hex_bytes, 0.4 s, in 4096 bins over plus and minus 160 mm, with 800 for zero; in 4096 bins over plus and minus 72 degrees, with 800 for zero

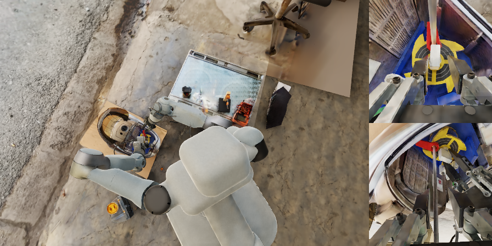R -273 1305 310, -53 79 -31, 51 1 -86, 26. L -290 1409 269, -3 80 60, 100 -1 6, 26. Camera 1531, 0 96 27, 100 0 0

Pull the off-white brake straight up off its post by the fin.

8567EF7857FD825673BD87DE7CF6507F57FE819B86
